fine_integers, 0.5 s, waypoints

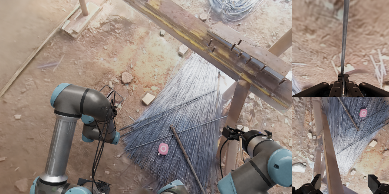R 378 -303 716, 48 3 -88, -1 100 2, 87. L 551 300 59, 51 -26 -82, 47 88 0, 5. Camera 145 -7 1506, 34 7 -94, 21 -98 0
37763,-30342,71561,-126,26434,333,8699,55075,30006,5916,6162,24699,-1869,497

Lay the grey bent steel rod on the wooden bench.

37764,-30342,71567,-126,26434,332,8701,55600,28620,25586,6151,24682,-1876,2
